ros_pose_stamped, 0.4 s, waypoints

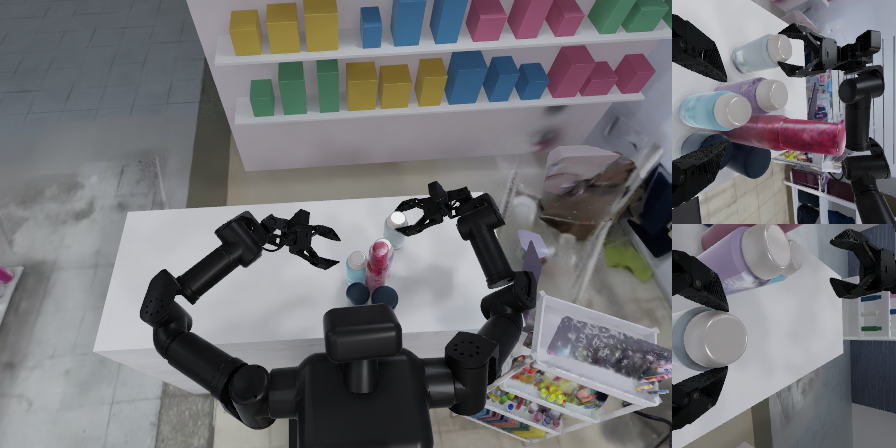R 567 -183 142, 9 84 -53, 99 -10 0, 68. L 428 14 208, -9 -85 -52, -99 11 0, 74. Camera -125 40 1302, 52 -1 -86, -6 -100 -2
right_pose: {position: {x: 0.5665, y: -0.1828, z: 0.1424}, orientation: {x: -0.650, y: -0.586, z: -0.359, w: 0.324}}
right_gripper: {position: 0.0684}
left_pose: {position: {x: 0.4281, y: 0.0140, z: 0.2079}, orientation: {x: 0.584, y: -0.648, z: 0.326, w: 0.364}}
left_gripper: {position: 0.0740}

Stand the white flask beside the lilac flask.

right_pose: {position: {x: 0.5670, y: -0.1833, z: 0.1642}, orientation: {x: -0.648, y: -0.587, z: -0.360, w: 0.325}}
right_gripper: {position: 0.0279}
left_pose: {position: {x: 0.4288, y: 0.0138, z: 0.2077}, orientation: {x: 0.586, y: -0.649, z: 0.325, w: 0.361}}
left_gripper: {position: 0.0742}
